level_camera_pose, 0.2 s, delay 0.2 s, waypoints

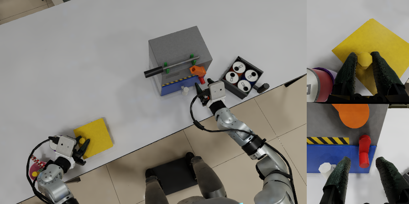R 182 770 308, -31 31 90, 94 0 33, 40. L -247 792 100, 28 63 72, 93 0 -36, 20. Camera 869, 0 96 29, 100 0 0
R546693327469531590594500533040 L438698275528563572593500464020

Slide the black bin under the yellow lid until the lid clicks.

R556688319468530590594500533040 L438698275528564572593500464000
